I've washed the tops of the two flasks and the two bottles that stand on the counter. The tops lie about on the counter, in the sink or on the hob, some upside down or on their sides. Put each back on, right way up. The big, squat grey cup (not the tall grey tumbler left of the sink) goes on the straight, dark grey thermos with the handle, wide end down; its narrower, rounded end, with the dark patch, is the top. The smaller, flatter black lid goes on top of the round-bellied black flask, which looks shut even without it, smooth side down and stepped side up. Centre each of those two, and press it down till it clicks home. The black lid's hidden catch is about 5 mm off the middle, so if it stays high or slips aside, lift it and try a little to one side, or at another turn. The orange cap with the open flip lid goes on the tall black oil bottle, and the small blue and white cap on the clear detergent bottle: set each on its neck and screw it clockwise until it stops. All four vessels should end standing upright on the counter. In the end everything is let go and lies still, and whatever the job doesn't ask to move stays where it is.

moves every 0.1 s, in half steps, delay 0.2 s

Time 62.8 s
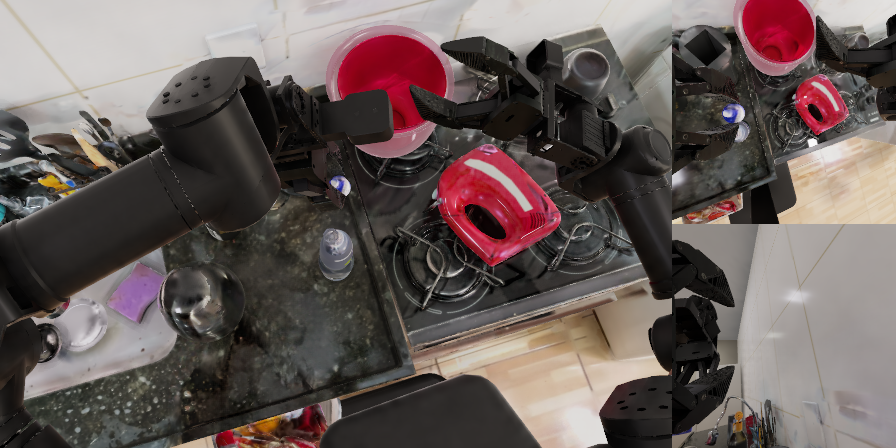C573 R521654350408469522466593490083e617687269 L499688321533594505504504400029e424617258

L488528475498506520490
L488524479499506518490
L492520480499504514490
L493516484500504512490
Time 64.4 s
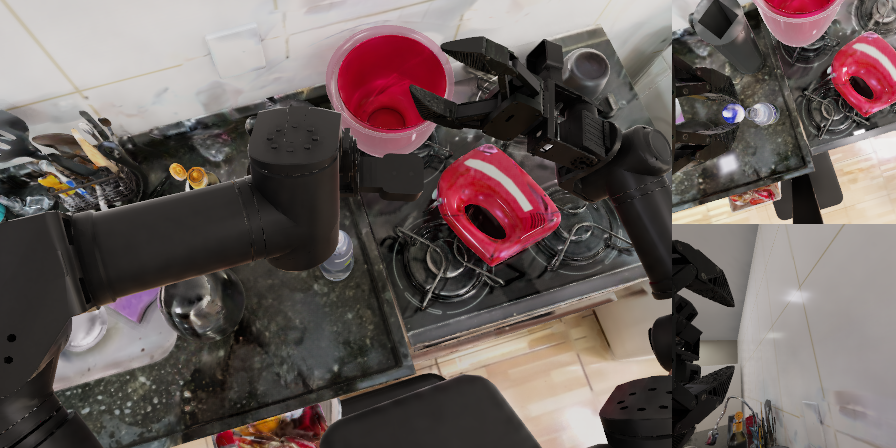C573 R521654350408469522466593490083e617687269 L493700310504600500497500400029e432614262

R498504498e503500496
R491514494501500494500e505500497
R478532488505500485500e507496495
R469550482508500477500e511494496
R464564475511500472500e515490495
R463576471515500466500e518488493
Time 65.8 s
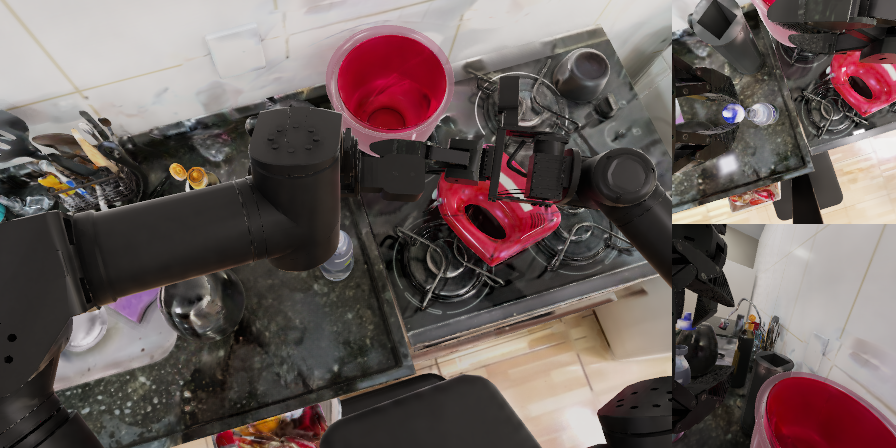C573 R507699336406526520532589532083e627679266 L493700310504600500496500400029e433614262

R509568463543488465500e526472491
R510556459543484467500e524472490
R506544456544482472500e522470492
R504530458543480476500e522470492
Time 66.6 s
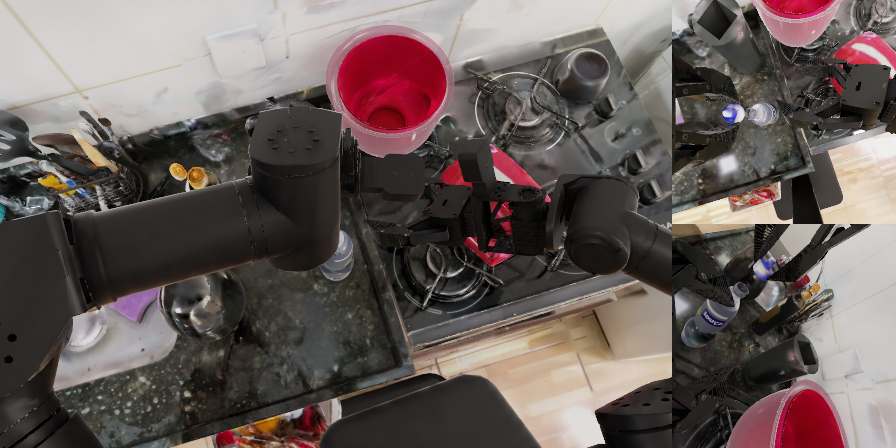C573 R509717323416548527545533583083e635668263 L493700310504600500496500400029e433614262

R492496448528478491500e513476494
R491490451525480495500e511480494
R492494456521484496500e509482496
R493494460517486497500e507486497
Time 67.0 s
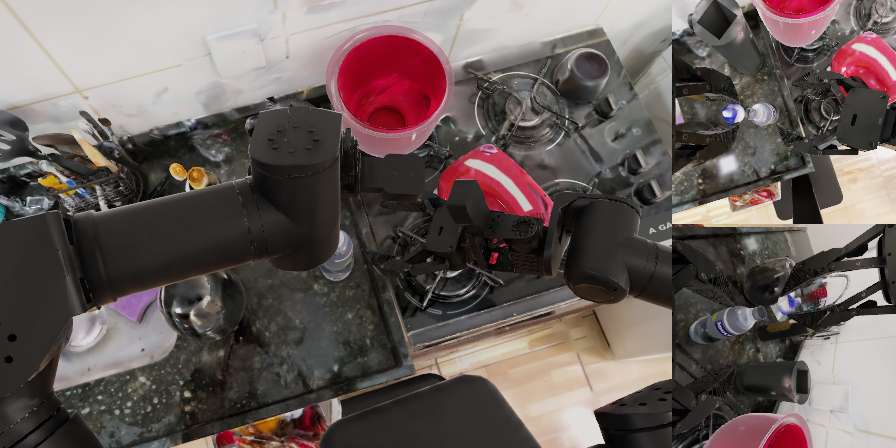C573 R507715314416547526534509594083e637664262 L493700310504600500496500400029e433614262

R495494471513490498500e505488497
R497498481506494499500e502494498
R500502492e500498500
hold
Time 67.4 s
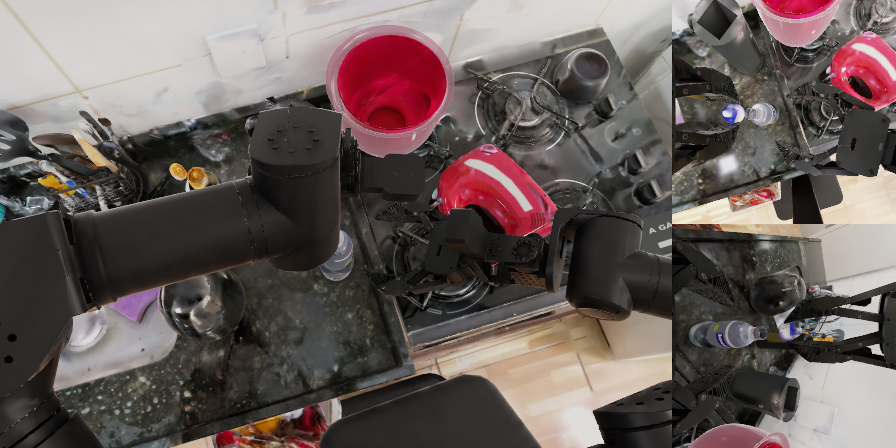C573 R506714308414546524527500596083e639662262 L493700310504600500496500400029e433614262

hold
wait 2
R492506500
R485512503
R478516506
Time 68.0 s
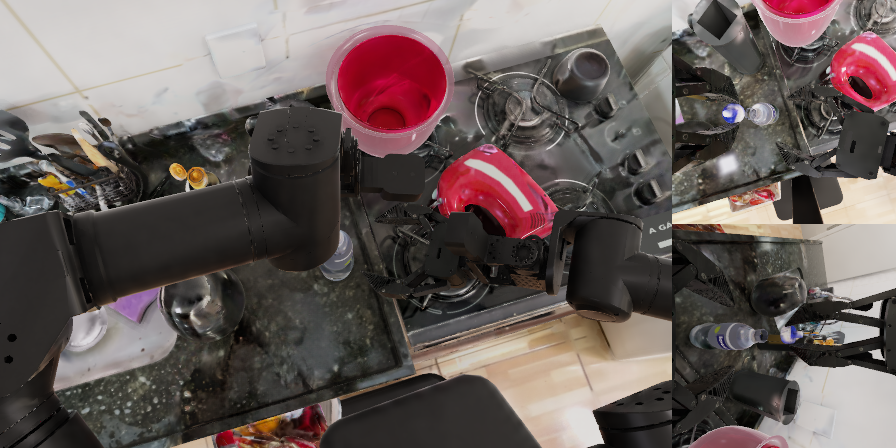C573 R506714307414546523526500596083e638662262 L493700310504600500496500400029e433614262

R476516508
R476514508
R478512506
R480512506
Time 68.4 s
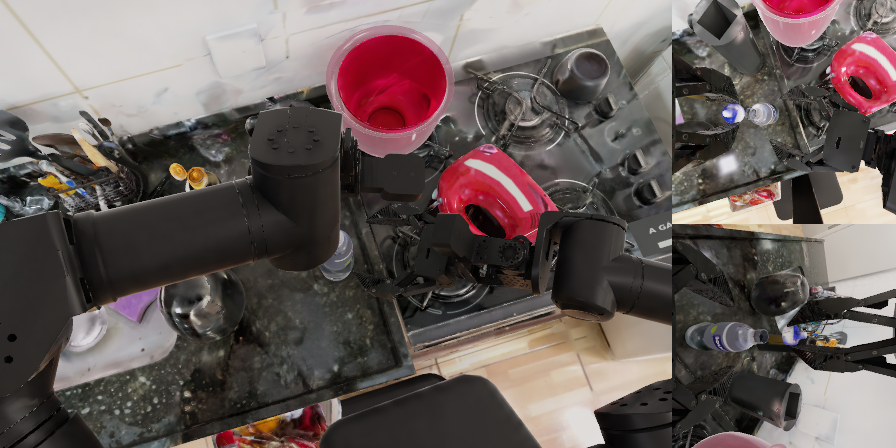C573 R501718308414546523526500596083e635669263 L493700310504600500496500400029e433614262

R487508504
R489508504
R489510504
R487510504
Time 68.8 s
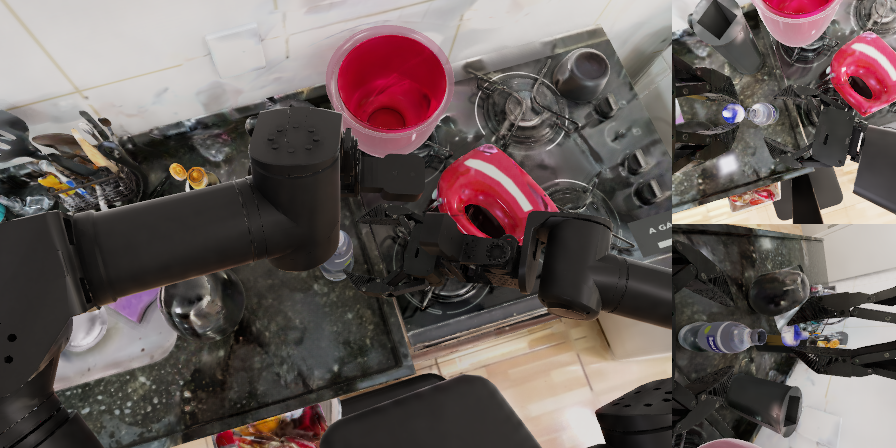C573 R499720309414546523526500596083e632673263 L493700310504600500496500400029e433614262

R487508504
R489508504
R491508504
R491508504
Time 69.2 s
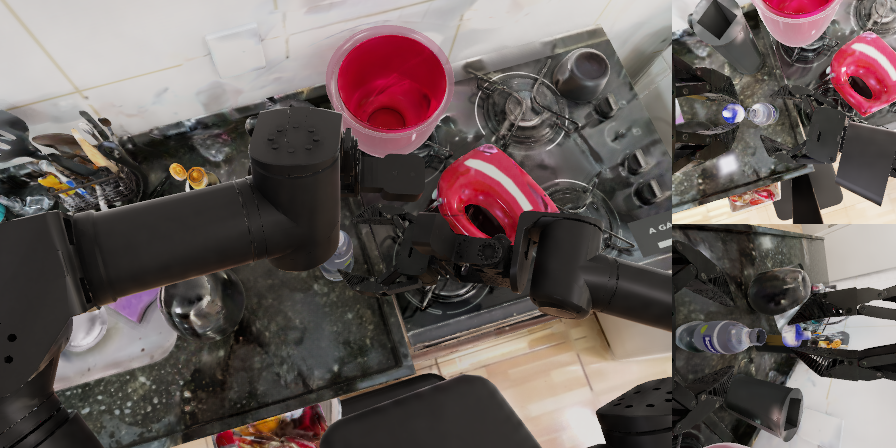C573 R496721310414546523526500596083e630676264 L493700310504600500496500400029e433614262

R491508502
R491508502
R493508503
R493506503
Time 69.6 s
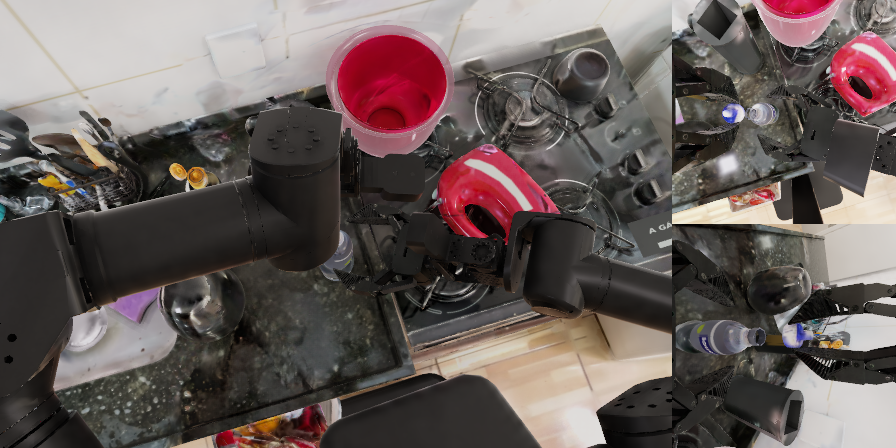C573 R495723310414546523526500596083e629678264 L493700310504600500496500400029e433614262

R493506503
R493506505
R493506505
R491506502
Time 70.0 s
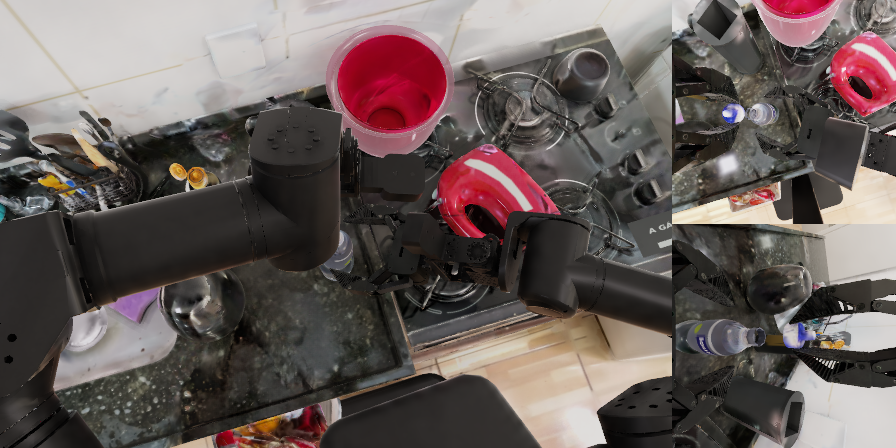C573 R494724311414546523526500596083e628679264 L493700310504600500496500400029e433614262

R491508502
R493506503
R498504502
hold
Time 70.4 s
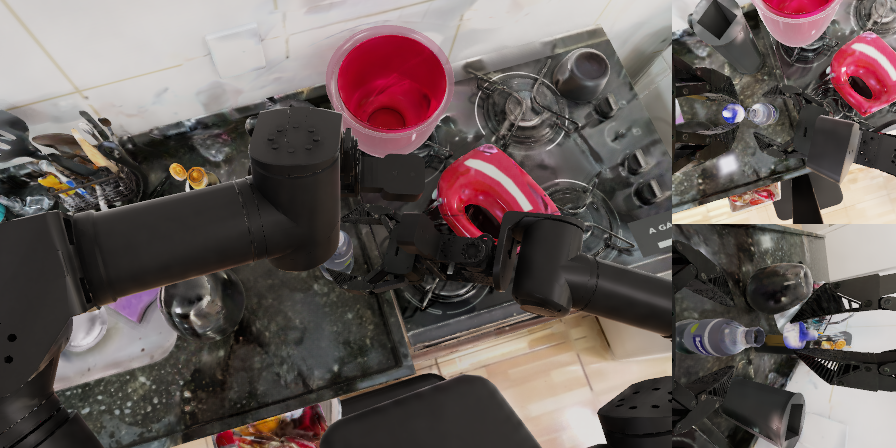C573 R492725311414546523526500596083e626681265 L493700310504600500496500400029e433614262

hold
hold
R502502502500500500460
R502502502500500500460
R500500502500500500460
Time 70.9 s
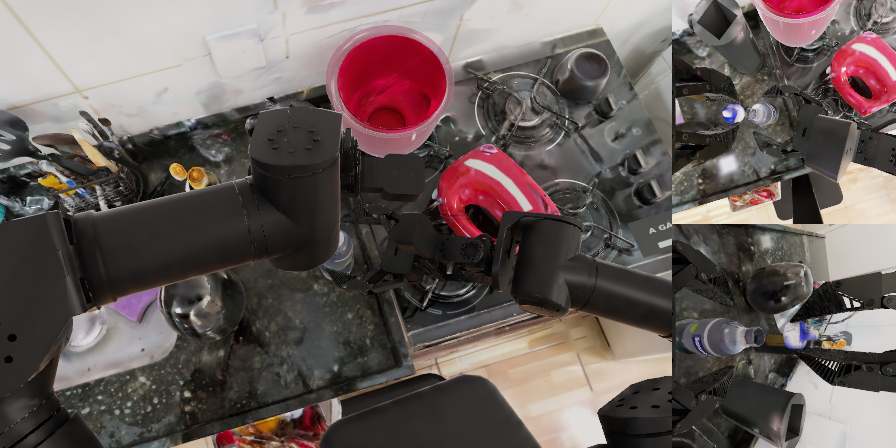C573 R492725311414546523526500596080e626681265 L493700310504600500496500400029e433614262

R500500500500500500460
R500500500500500500460
R500500500500500500460
R500500500500500500460
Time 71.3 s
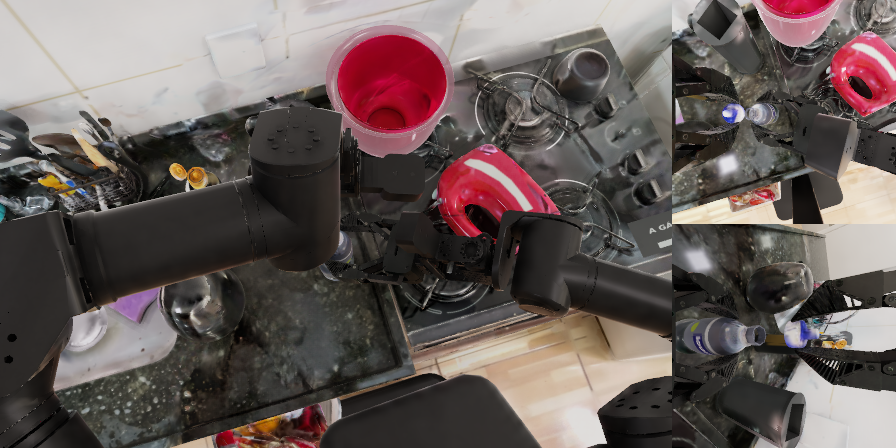C573 R492725311414546523526500596052e626681265 L493700310504600500496500400029e433615262

hold
L502512498
L506522499
L511534496
L511536498
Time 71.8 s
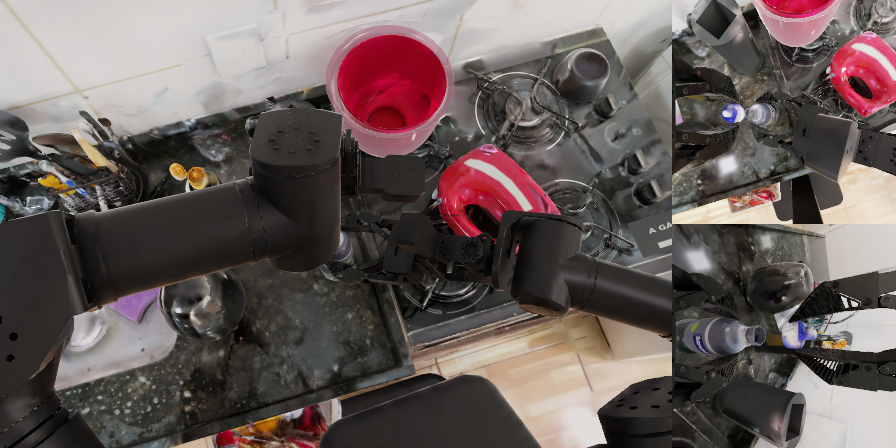C573 R492725311414546523526500596052e626681265 L494701311504600501496501400029e433615263

L509530496
L502526498
L500522500
L498518500
